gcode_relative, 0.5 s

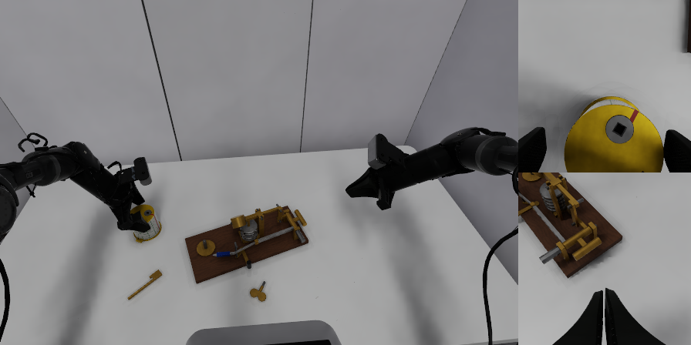R 398 -244 153, 26 68 -69, 93 -36 0, 0. L 450 251 60, 14 -32 -94, -94 -33 -3, 85. Camera -36 -13 635, 73 -4 -69, -7 -100 -1

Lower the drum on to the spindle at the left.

T2 G91 G1 X0.3 Y0.7 Z4.4 A0.2 B0.0 C0.4 S49.6
